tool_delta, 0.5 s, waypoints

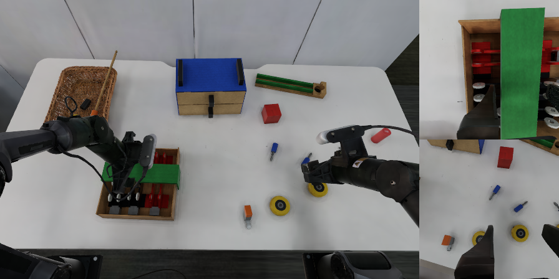R 290 550 232, -14 87 47, 96 0 27, 75. L -180 655 250, 23 97 0, -3 1 -100, 76. Camera 733, 3 88 47, 100 -3 0

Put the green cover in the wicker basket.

R500500500500500500501 L501501516499501499500
